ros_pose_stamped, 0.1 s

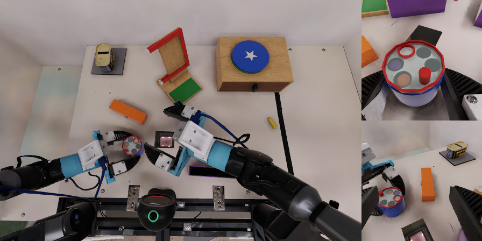R 240 34 160, 41 85 -34, 90 -43 0, 92. L 208 141 28, 35 -78 -52, -91 -41 1, 64. Camera 142 -26 585, 28 1 -96, 0 -100 -1
right_pose: {position: {x: 0.2405, y: 0.0340, z: 0.1598}, orientation: {x: -0.694, y: -0.435, z: -0.486, w: 0.307}}
right_gripper: {position: 0.0923}
left_pose: {position: {x: 0.2077, y: 0.1410, z: 0.0277}, orientation: {x: 0.733, y: -0.471, z: 0.412, w: 0.269}}
left_gripper: {position: 0.0637}

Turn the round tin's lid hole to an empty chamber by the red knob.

right_pose: {position: {x: 0.2406, y: 0.0339, z: 0.1599}, orientation: {x: -0.694, y: -0.435, z: -0.486, w: 0.306}}
right_gripper: {position: 0.0931}
left_pose: {position: {x: 0.2327, y: 0.1564, z: 0.0245}, orientation: {x: 0.754, y: -0.427, z: 0.432, w: 0.250}}
left_gripper: {position: 0.0520}
